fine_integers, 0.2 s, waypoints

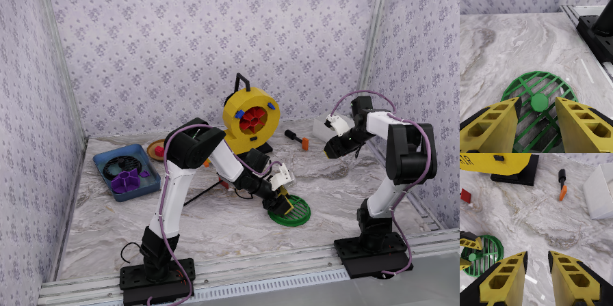R 302 -285 148, 54 28 -79, 45 -89 -1, 28. L 202 -118 37, -6 -81 -58, -100 6 2, 47. Camera -735 226 941, 80 -13 -58, -16 -99 0
30191,-28453,14755,-27610,-6577,-9322,2830,20165,-11818,3739,15929,-16848,7996,4707

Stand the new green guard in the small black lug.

30188,-28457,14727,-27613,-6565,-9300,2838,20111,-11743,3593,15979,-16861,7908,4762
